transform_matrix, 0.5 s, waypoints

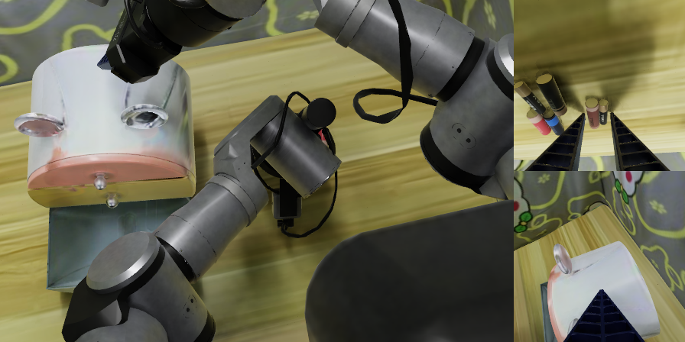R 518 167 306, 21 69 -69, 89 -42 -16, 0. L 479 -53 14, 34 -7 -94, 19 98 0, 34. Camera 80 82 988, 35 -9 -93, -24 -97 0
right matrix: 0.403 0.892 0.206 0.518 0.586 -0.424 0.690 0.167 0.703 -0.157 -0.693 0.306; gripper: 0.000
left matrix: -0.922 0.192 0.337 0.479 0.179 0.981 -0.069 -0.053 -0.344 -0.003 -0.939 0.014; gripper: 0.034

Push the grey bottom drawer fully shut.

right matrix: 0.405 0.891 0.204 0.517 0.587 -0.425 0.689 0.167 0.701 -0.159 -0.696 0.305
left matrix: -0.923 0.185 0.336 0.473 0.171 0.983 -0.070 -0.047 -0.343 -0.007 -0.939 0.050
